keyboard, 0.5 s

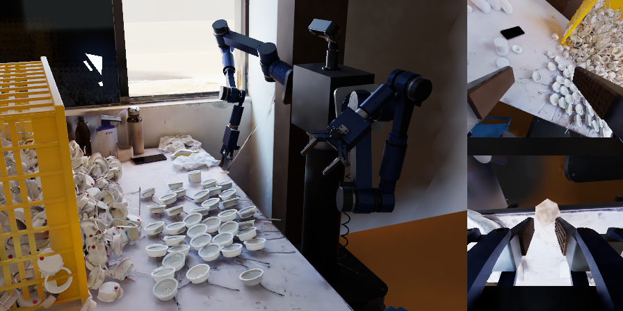R -46 811 2089, -24 97 -7, 29 0 -96, 29. L 215 476 1237, -72 65 -25, -61 -40 68, 75. Camera 845, 0 34 94, 100 0 0

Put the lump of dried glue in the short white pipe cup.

R> d12 f4 w3 i2 q2 l6 z12
